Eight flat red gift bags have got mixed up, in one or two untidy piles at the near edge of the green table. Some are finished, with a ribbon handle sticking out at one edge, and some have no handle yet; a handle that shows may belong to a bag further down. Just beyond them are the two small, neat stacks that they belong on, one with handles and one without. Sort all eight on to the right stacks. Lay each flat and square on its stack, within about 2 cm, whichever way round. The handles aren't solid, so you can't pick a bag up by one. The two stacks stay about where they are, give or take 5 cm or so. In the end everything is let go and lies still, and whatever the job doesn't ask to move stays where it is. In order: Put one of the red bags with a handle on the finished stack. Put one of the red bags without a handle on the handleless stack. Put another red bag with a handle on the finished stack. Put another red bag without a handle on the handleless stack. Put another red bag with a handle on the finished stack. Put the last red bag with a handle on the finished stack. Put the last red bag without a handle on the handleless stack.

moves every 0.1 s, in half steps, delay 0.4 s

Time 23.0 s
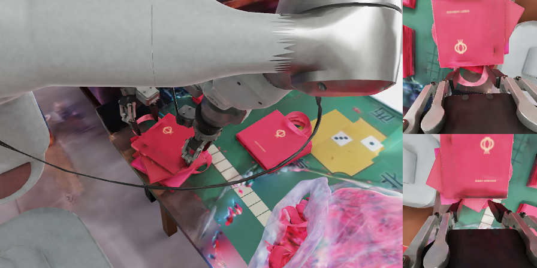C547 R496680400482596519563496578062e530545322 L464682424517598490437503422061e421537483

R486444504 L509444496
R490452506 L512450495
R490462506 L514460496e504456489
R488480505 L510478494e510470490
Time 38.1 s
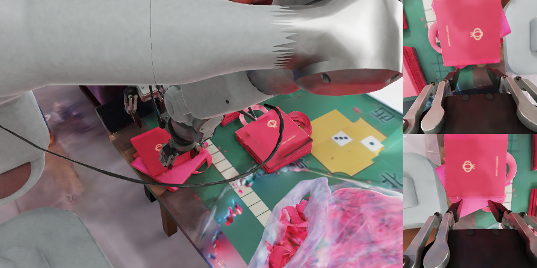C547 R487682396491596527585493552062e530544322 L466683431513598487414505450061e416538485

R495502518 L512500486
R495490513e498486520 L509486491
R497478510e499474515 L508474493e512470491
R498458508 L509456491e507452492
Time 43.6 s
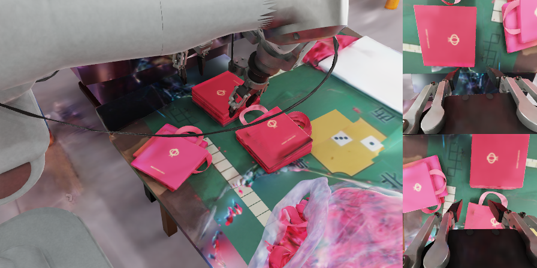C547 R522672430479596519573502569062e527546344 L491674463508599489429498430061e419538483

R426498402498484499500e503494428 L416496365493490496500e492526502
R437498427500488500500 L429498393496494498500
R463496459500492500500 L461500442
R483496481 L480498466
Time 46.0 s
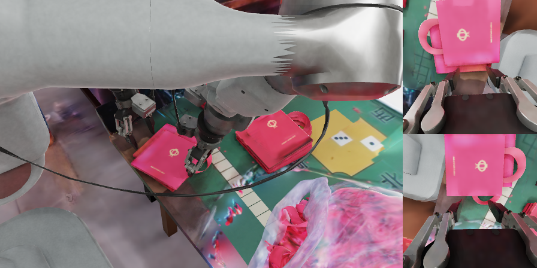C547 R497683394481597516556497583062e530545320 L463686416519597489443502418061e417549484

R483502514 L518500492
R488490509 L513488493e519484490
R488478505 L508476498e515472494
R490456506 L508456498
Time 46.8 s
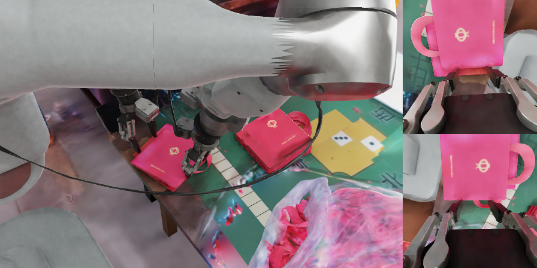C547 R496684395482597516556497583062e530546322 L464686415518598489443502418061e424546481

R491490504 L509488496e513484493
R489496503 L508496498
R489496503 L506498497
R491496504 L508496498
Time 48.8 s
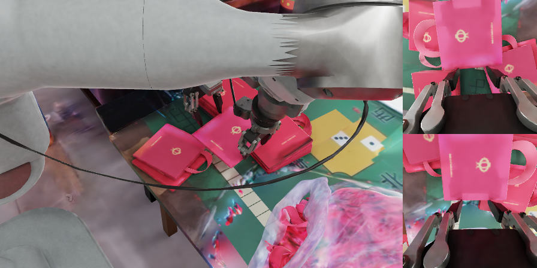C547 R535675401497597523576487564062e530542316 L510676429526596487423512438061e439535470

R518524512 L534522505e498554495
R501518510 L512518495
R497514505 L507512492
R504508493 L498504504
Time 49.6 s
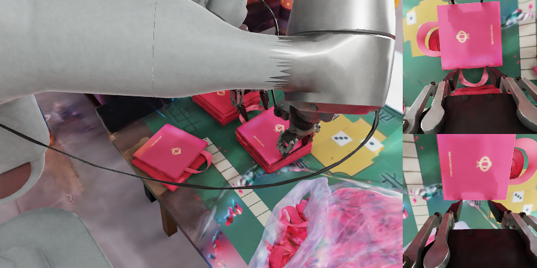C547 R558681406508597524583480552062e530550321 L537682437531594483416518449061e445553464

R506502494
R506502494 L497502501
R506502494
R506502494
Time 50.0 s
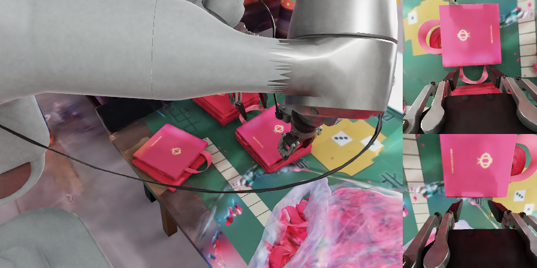C547 R558681404507597525583481552062e530550320 L537681439531593482416519449061e442554466

R505502496
R504500497
hold
hold
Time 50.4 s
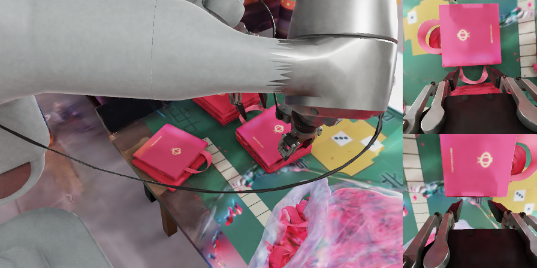C547 R558681404507597525583481552062e530550319 L537681439531593482416518449061e442554466

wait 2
R500488500 L499488502
R500476500 L500476500
R492462502 L494462499
R482456504501496503500 L484456496500498500500e473480529
R445472504501488507500 L440470490500490504500e447486546
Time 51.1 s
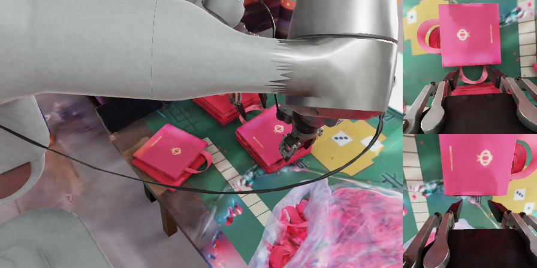C547 R559681403507597524583481552062e530549319 L536681439531593482416518449061e442554466

R417488502501482507500 L402486476498482508500
R379498500498476512500 L360498460496478511500
R363498500497472514500 L340496456497476514500
R357496504497470514500e500504496 L330496453494478515500
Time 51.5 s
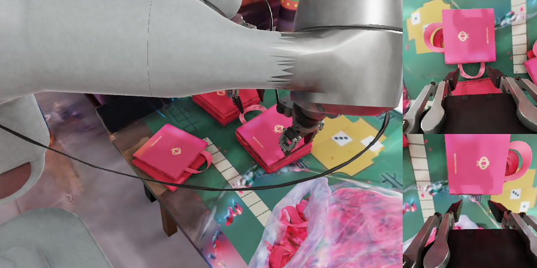C547 R557674403506597524583482553062e530546317 L532675440530594484417518447061e437550471

R353498502497470514500e499510502 L331496451492478514500
R352498504497472514500 L332500454494476515500e414498533
R353500502495472513500 L337500452494476515500e429484525
R380502503496476511500 L368500462496484511500
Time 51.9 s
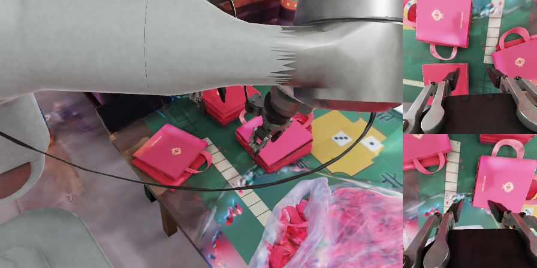C547 R534674402495597522574489566062e530543316 L505675436525596489427511433061e421548482

R410504499497482510500 L397504476496488507500
R451504498498490504500 L444504485497492505500
R473502499 L474504490e520470497
R488502500 L496500498e530466496
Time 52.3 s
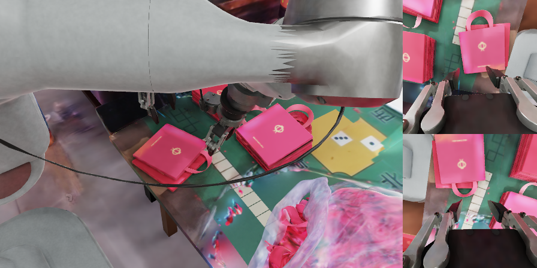C547 R507674403482597517561497579062e530545318 L473674428518598490440502420061e405548488

R491502500 L497500505
R493502501
R493500501
R493500501
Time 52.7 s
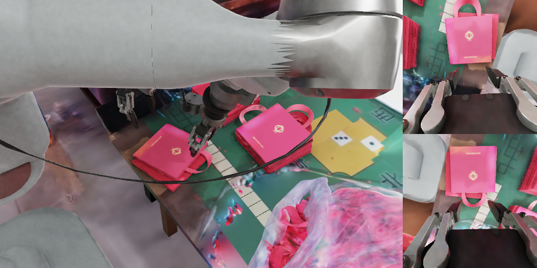C547 R499674403479597515556499583062e530545321 L463675426515598489443499418061e401546490

R496500500
hold
hold
R496508503501500503500 L500510500
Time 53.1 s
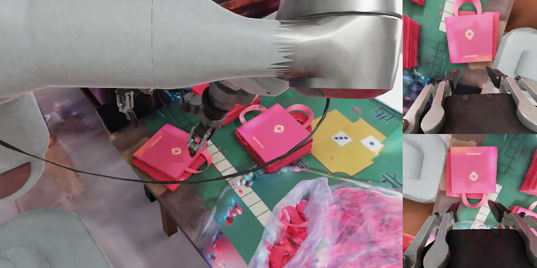C547 R498674403479597515556499583062e530546321 L462675426515598489444499417061e402545489

R494516503500502504500 L500522500
R498534504 L499544502e540502490
R499548506 L500558504e552504485
R501554503 L497560510
R504554497 L497558510
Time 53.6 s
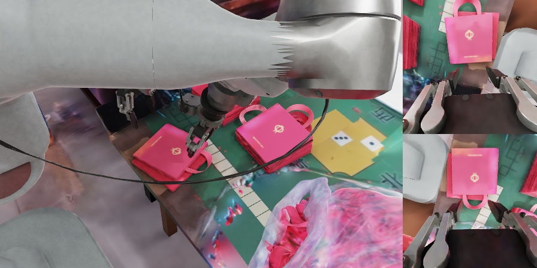C547 R497676403477596515556500583062e530547323 L463676425515598489443499418061e404546489

R505540498 L496542503e535508485
R505528498 L496528503e537494486
R500516504 L504516505
R497512505 L508512502
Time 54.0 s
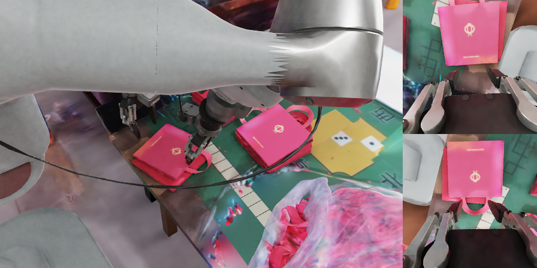C547 R496686404477596515556500583062e530553326 L463687426515598489443499418061e412547486

R491504509 L515504494
R489500512 L517500489e534488484
R492490510 L515490494e533476486
R492482507 L511482497
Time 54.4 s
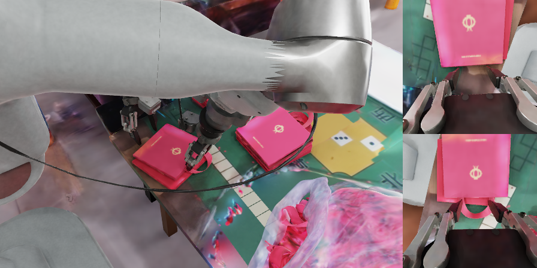C547 R496689404477596515556501583062e529556327 L463691425515598489443499418061e417548484

R492458507 L509460496
R492440507 L509444496
R494432511 L513436498e497440501
R495434509 L514434496e502436496
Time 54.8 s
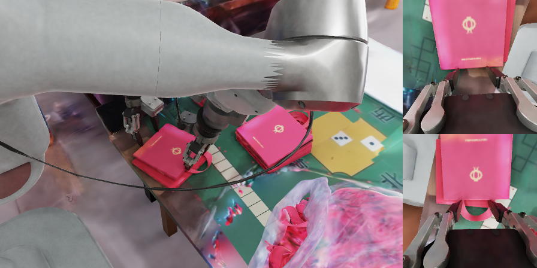C547 R495690404478597514557501583062e529556328 L464691425514599490444499417061e421546483

R493450508 L512450495
R492466507 L510468494
R490480506 L507484495
R492488507 L509490496e508486493
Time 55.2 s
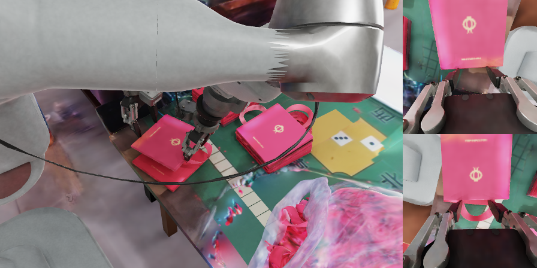C547 R495680404478597514557501582062e530550326 L464681425513599490444499417061e420538483

R492492507 L509494496e510488494
R493492505 L510496494
R493492505 L510496494
R493492505 L510496494
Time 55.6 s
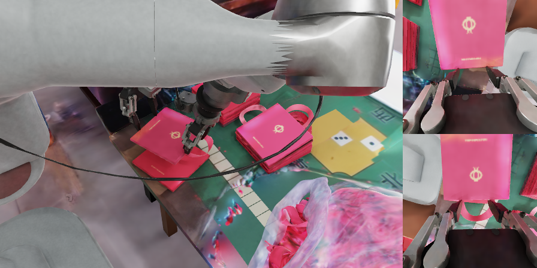C547 R495675405478597514557500582062e530547324 L464676425514599490444499417061e419532483

R493494505 L510496494
R493494505 L510496494
R502492505 L520494497499504497500
R509490505502502501500 L529492497500504496500
R550490509505510496500 L574490506501510489500
R583492507507516492500 L611490513503518486500e549484470
R621494509508524489500 L655490521505522482500e562490461
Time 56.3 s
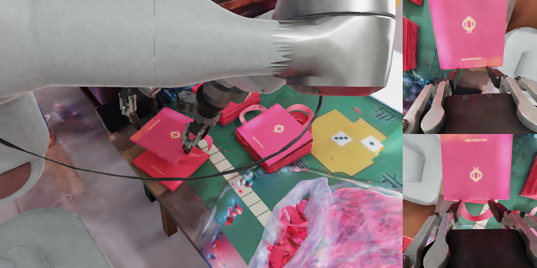C547 R495675404478597514557501583062e530547323 L464676425513599490443499418061e421531482

R636496510509526487500 L674492524506526481500
R642494511510528485500 L685492524505526478500
R642494511510528485500 L684492523503526479500
R637496511508528486500 L678492520502526480500e537554474
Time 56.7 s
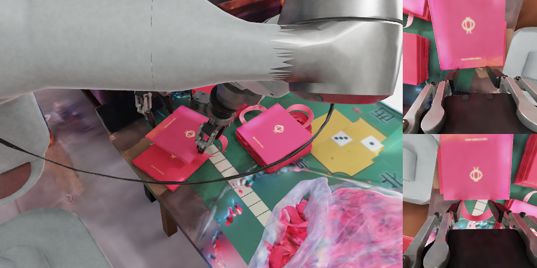C547 R510674404485597519565496576062e530546319 L481676428518598490434505425061e429530477

R634498514506528485500 L675492518502526480500e532570479
R607504513505522487500 L643500510498518483500
R580510512505516491500e499524506 L611508506499514486500
R538514509504508497500e499522506 L561514501499508493500e511552488
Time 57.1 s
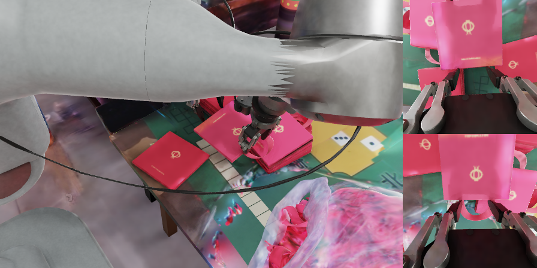C547 R536674404498597525576485563062e530546314 L511675433527596489423515439061e439533469

R513516509 L528516495e496548503
R499512511 L509514491
R495510509 L508510490
R502504496 L498502504
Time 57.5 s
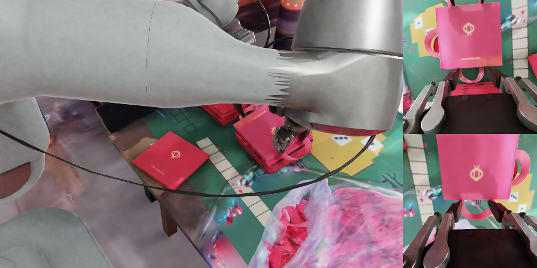C547 R556676405510596526583477552062e530549315 L536676436534593486417523450061e445544465

R510500482 L490498515e474516522
R510498485 L492496514e477514522
R509498491 L497500505
R507496499 L500500496
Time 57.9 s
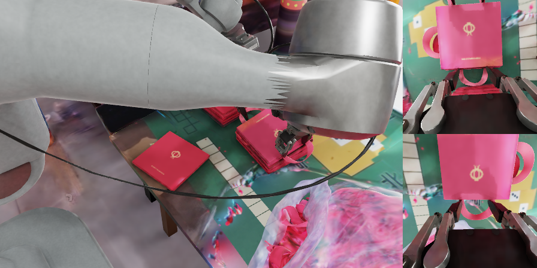C547 R557679405510596527583477551062e530551315 L537679436535593486417523450061e444549465

R506496501
R507496499
R504496500
R503498499
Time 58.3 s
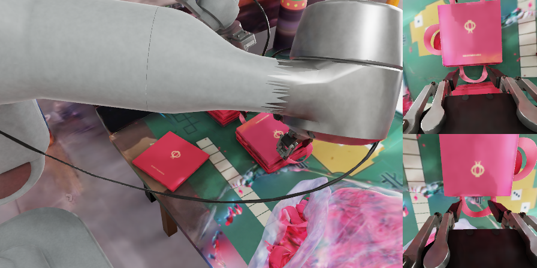C547 R558679403509596527583477551062e530551314 L536679438535592485417524450061e441551468

hold
hold
hold
hold
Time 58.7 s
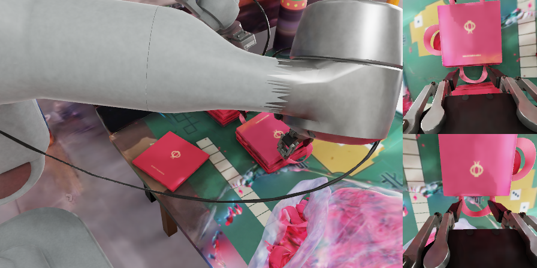C547 R558679403510596527583477551062e530551314 L536679438535592485417523450061e441551468

R502488501 L500488500
R502474501 L499476502
R494462499 L493460501
R483460498499498502500 L484456500e471480528
R444474494499490506500 L443472487499492506500e453488540
R413490492498486508500 L405488473497486510500
R377502483495480513500 L366496454493484512500
R359502482496476516500 L342496450494480515500
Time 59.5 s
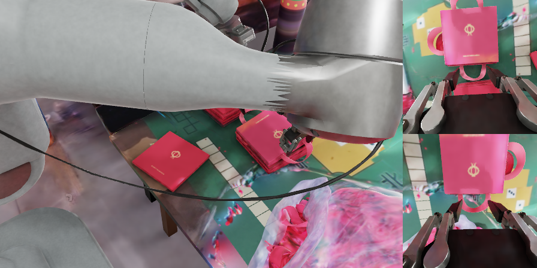C547 R558674403510596527583477551062e530548312 L535674438535593485417523450061e439548470

R354500484496476516500 L334498450493480517500
R352500483493478517500 L335498444491482516500
R354508484493478517500 L335508447492482514500e426502530
R356518485494476515500e502520517 L338518446491482516500e435508524
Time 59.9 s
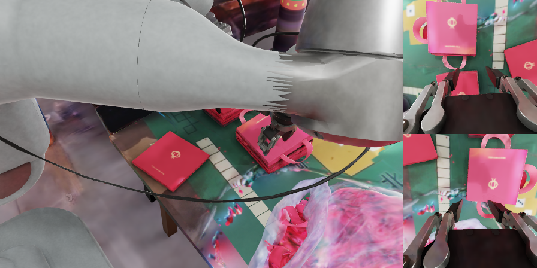C547 R537671400499597525577485562062e530545308 L509672435528595489423516438061e424546480

R379528484493480512500 L364526460494486515500
R400530487494486511500 L394530469494490511500
R445520493497492505500 L440522481497494505500
R472514494 L472514489e521478495
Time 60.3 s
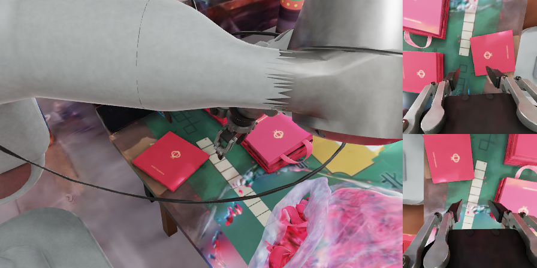C547 R513672397487597521569494572062e530545309 L482673426521597488431507428061e411547487

R489508499 L495504497e531470494
R492504498 L497500505
R494502499 L498500504
R494502499
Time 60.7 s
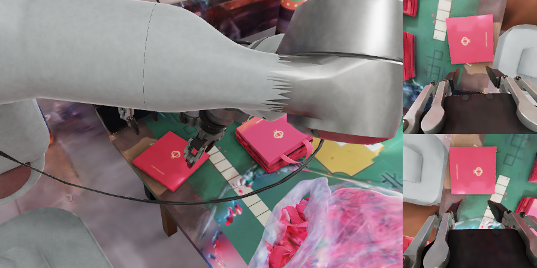C547 R498676395480597517563499577062e530549312 L464677421516598487436500423061e403550489

R495502497
R494502499
R494502499
R496502498
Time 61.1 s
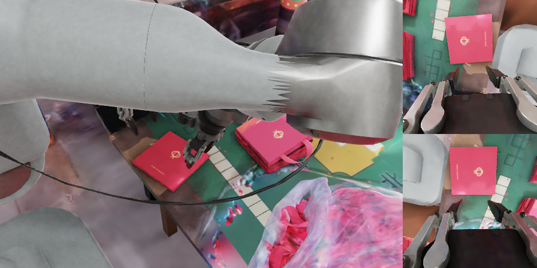C547 R497677395480597517563499578062e530549312 L463678421516598487436500423061e406547488

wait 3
R500510500 L500510500
R499518502498500499500 L501520503499498502500
R502536501 L501538503e539500487
R504550502 L501552503e551502482
R504556497 L496556507
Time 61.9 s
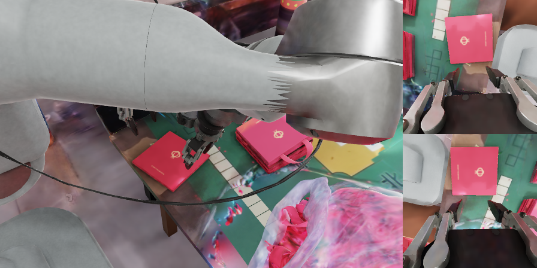C547 R496677395480597517563500578062e530550313 L463678421516598487436500423061e407547488

R503554499 L495556509
R504540500 L498542504
R504526497 L500528504e533498486
R501514503 L504516500e538488484
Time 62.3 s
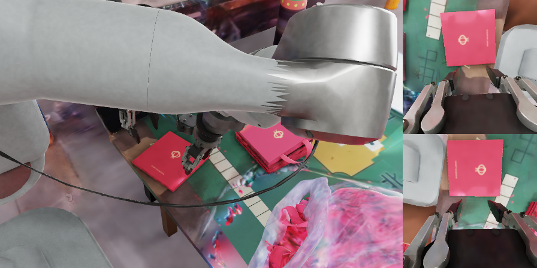C547 R496685396480597516563500578062e530554316 L464685420516598486437499423061e413548486

R496510507 L508512502
R491504513 L514506496
R488500514e500498521 L516500491
R492488511e501488514 L511488492e522482489
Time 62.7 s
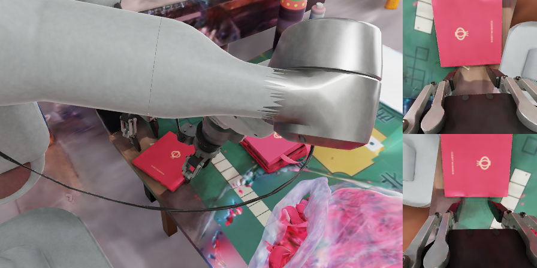C547 R496692395480597516563500578061e529558318 L464692420516598486437499422061e418551484

R494478506 L510476494e518470492
R494448506 L509448496
R494424506 L509428496
R496414511 L510418499
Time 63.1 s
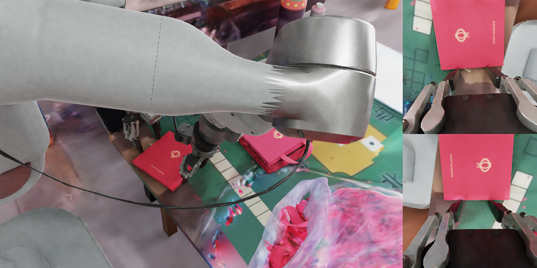C547 R494693397481597515563500577061e529558320 L465693420515598487437499422061e422550482

R497414510 L511416497e490424501
R496436507 L510436494e502434492
R495456509 L509458496
R492476507e502478505 L506480494
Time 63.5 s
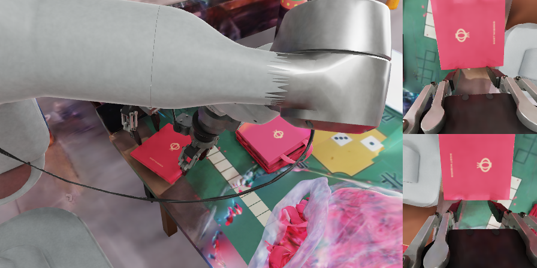C547 R494683397481597515563501577061e530552318 L465683420514598487437499422061e422541482

R493488508e501484507 L507492495
R492494507 L506496497
R492494507 L505496496
R492494507 L506496497
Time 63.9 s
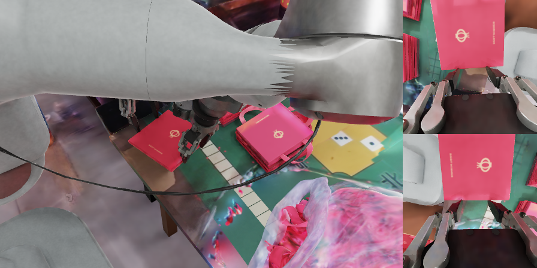C547 R495673397481597515563500577061e530546315 L465673420515598488437500422061e421531482

R493494508 L507496495
R493494508 L507496495
R493494508 L506496497
R497494514 L511496504
R502494522 L517496511
R525492555503504504500 L544496549500506500500e514470487
R545492584503508504500 L565498581502510501500e519462483
R572494614505512503500 L596496616503510499500
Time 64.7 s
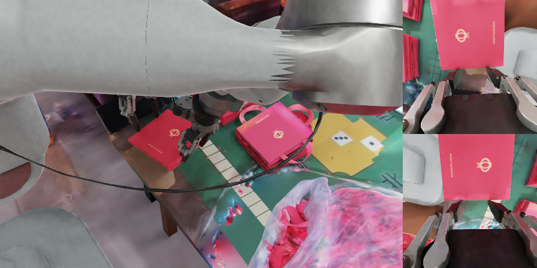C547 R495672397481597515563500577061e530545316 L465673420514598487437499423061e421530481

R577494626504514505500 L603496629502512501500
R586496636505516503500 L611498638504512500500
R585498637505516503500 L610502640504512500500
R581510631505516503500 L605514633504512500500
